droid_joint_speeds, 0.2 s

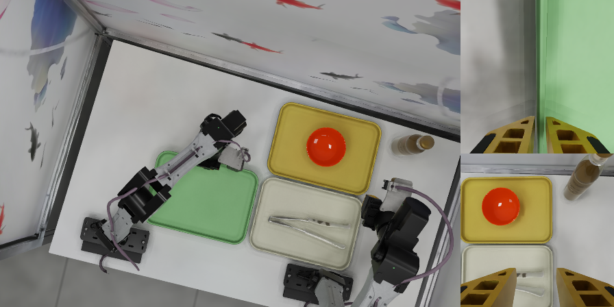R joints -13 76 98 -84 -6 -10, 270 -354 319, 47 1 -88, -2 -100 -2, 31. L joints -35 127 98 -76 9 57, 280 83 43, -30 3 -95, -95 1 30, 7. Camera 255 1 1543, 4 2 -100, 22 -98 -1

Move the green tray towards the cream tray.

[0.00, 0.00, 0.00, 0.00, 0.00, 0.00, 0.66, 0.00, 0.01, 0.01, 0.01, 0.00, 0.00, 1.00]
